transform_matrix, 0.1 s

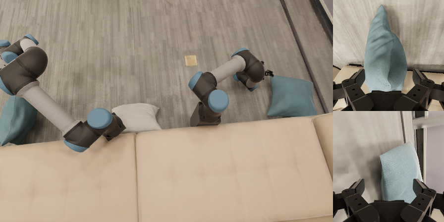R 329 -1021 105, -33 -83 -44, -24 -38 89, 85. L 445 991 372, -51 24 -82, -17 -97 -18, 85. Camera -294 10 1534, 30 -5 -95, -15 -99 0
right matrix: 0.911 -0.243 -0.334 0.329 -0.406 -0.377 -0.833 -1.021 0.077 0.894 -0.442 0.105; gripper: 0.085
left matrix: 0.841 -0.173 -0.513 0.445 -0.052 -0.969 0.241 0.991 -0.539 -0.176 -0.824 0.372; gripper: 0.085

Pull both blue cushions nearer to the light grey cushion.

right matrix: 0.922 -0.202 -0.329 0.330 -0.383 -0.380 -0.842 -1.020 0.045 0.903 -0.428 0.102
left matrix: 0.834 -0.150 -0.530 0.438 -0.039 -0.976 0.215 0.996 -0.550 -0.159 -0.820 0.384
